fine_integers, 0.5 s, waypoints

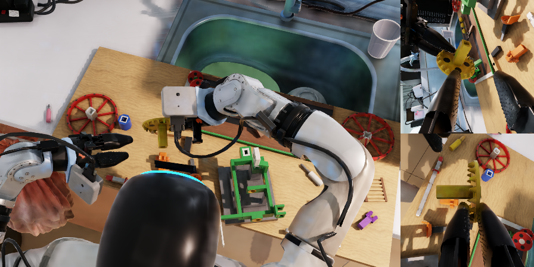R 294 60 166, 2 68 -74, 95 23 23, 9. L 232 143 155, 48 -79 -39, -30 27 -91, 37. Camera -90 -50 860, 47 8 -88, 16 -99 0
29358,6019,16568,-15137,-21112,-8356,890,23203,14267,15496,-7974,23080,-15776,3733

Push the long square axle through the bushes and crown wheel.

29361,6118,16773,-15078,-21120,-8412,0,22687,19100,12136,-17775,25427,-13150,5030
